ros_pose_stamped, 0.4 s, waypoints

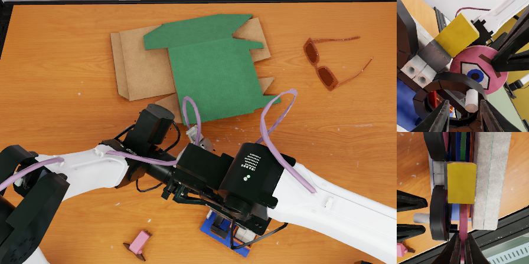R 140 -69 156, 8 -5 -100, -51 -86 0, 6. L 173 -24 113, -49 -86 -12, -61 24 76, 28. Camera -7 -6 850, 40 2 -92, 0 -100 -2
right_pose: {position: {x: 0.1399, y: -0.0694, z: 0.1561}, orientation: {x: 0.964, y: -0.264, z: 0.044, w: 0.011}}
right_gripper: {position: 0.0059}
left_pose: {position: {x: 0.1727, y: -0.0236, z: 0.1133}, orientation: {x: 0.612, y: -0.431, z: 0.061, w: 0.660}}
left_gripper: {position: 0.0280}

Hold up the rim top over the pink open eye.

right_pose: {position: {x: 0.1374, y: -0.0704, z: 0.1581}, orientation: {x: 0.964, y: -0.261, z: 0.043, w: 0.013}}
right_gripper: {position: 0.0000}
left_pose: {position: {x: 0.1736, y: -0.0254, z: 0.1224}, orientation: {x: 0.601, y: -0.446, z: 0.086, w: 0.658}}
